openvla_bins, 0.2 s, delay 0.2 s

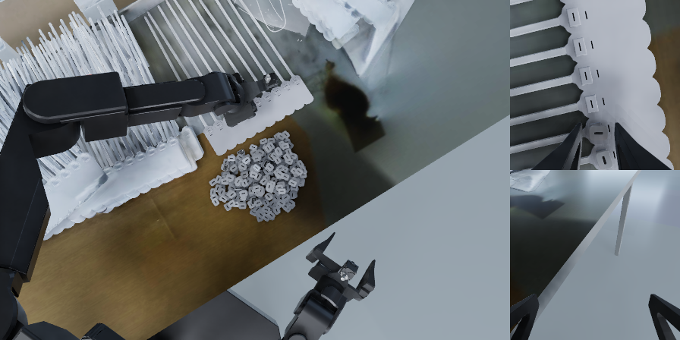R 207 174 1147, 53 -68 51, 82 56 -10, 99. L -15 -146 1221, 35 5 94, 34 92 -18, 29. Camera 1191, 0 -19 -98

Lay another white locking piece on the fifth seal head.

128 128 128 128 128 128 252 127 126 115 128 128 128 75
